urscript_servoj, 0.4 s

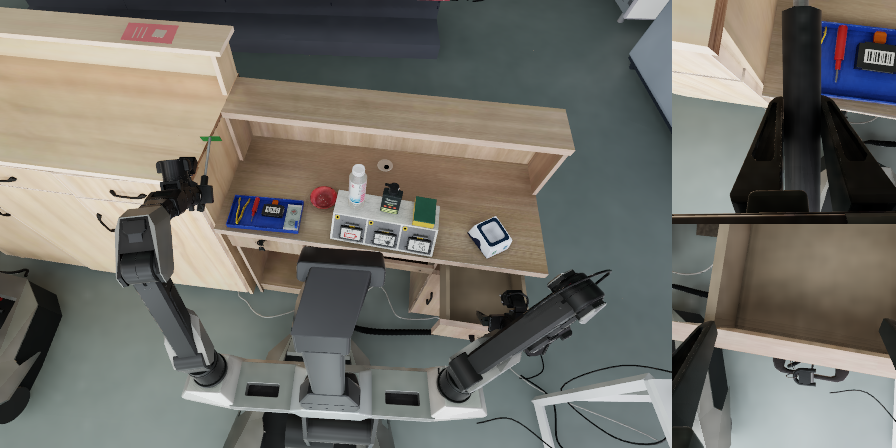R joints -62 121 -8 -45 44 -58, 185 -470 73, 65 9 -76, 8 -100 -5, 95. L joints 11 102 -71 10 -4 5, 433 397 270, 67 7 -74, 8 -100 -1, 20. Camera -152 -27 1104, 51 3 -86, 6 -100 -1
servoj([-1.0750, 2.1048, -0.1429, -0.7800, 0.7699, -1.0112]) # right
rq_move(24) # right
servoj([0.1901, 1.7835, -1.2452, 0.1700, -0.0628, 0.0824]) # left
rq_move(207) # left

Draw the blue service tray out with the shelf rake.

servoj([-0.9975, 1.9541, -0.1153, -0.7262, 0.7593, -0.9252]) # right
rq_move(23) # right
servoj([0.2764, 1.9272, -1.5752, 0.3642, -0.0922, 0.0781]) # left
rq_move(255) # left
